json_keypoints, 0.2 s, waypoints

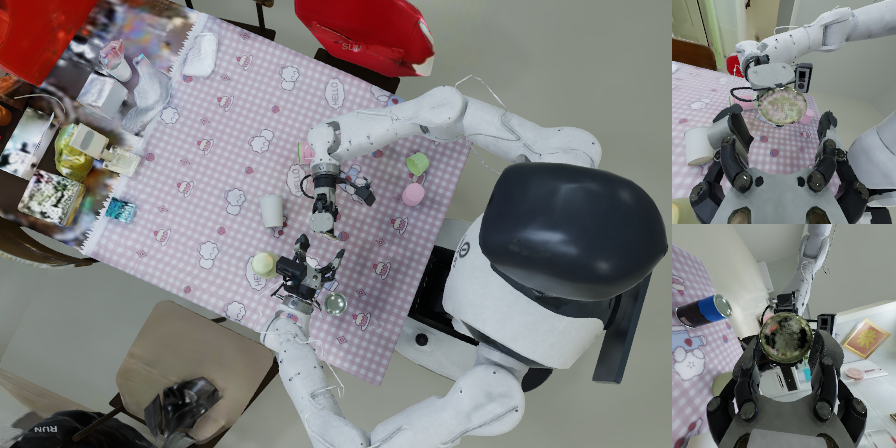R 414 49 259, -40 91 10, 26 0 97, 68. L 409 73 261, 0 -100 0, -97 0 26, 93. Camera 328 175 1388, 6 -14 -99, -92 -38 -1
{"right": {"points": [462.2, -60.0, 246.5, 402.5, 48.9, 216.5, 424.9, 49.2, 301.2]}, "left": {"points": [408.5, 193.1, 261.5, 354.4, 72.9, 276.0, 463.5, 73.3, 247.0]}}

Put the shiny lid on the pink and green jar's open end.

{"right": {"points": [462.2, -60.0, 246.5, 407.6, 48.9, 235.9, 419.7, 49.1, 281.7]}, "left": {"points": [408.1, 177.8, 261.1, 354.7, 57.5, 274.8, 462.9, 58.2, 246.1]}}
